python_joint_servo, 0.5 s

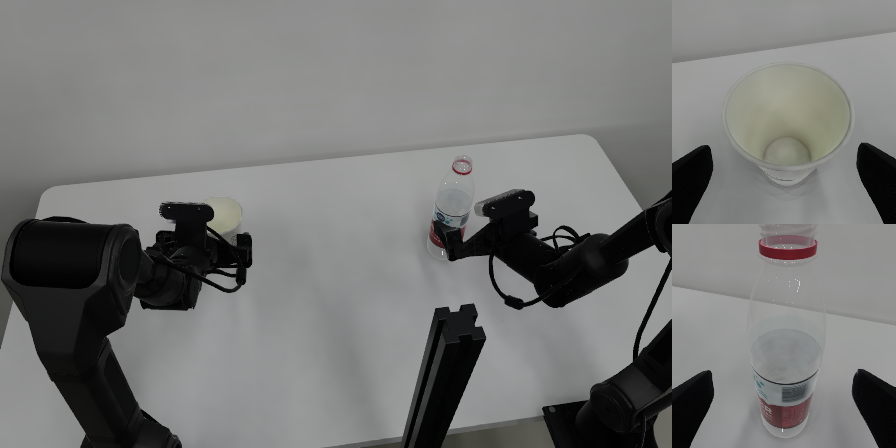R joints 19 92 -16 1 -50 -1, 333 -192 137, 88 29 -37, 32 -95 1, 100. L joints -13 98 -28 -2 -33 2, 376 228 98, 81 -16 -56, -19 -98 0, 100. Camera -235 102 834, 64 -9 -77, -13 -99 0
right.servo_j([0.334, 1.613, -0.278, 0.014, -0.876, -0.020])
right.gripper.move(0.100)
left.servo_j([-0.223, 1.718, -0.486, -0.030, -0.585, 0.027])
left.gripper.move(0.100)

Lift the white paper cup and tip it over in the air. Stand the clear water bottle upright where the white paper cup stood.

right.servo_j([0.322, 1.735, -0.371, 0.006, -0.909, -0.017])
left.servo_j([-0.217, 1.830, -0.567, -0.007, -0.620, 0.019])
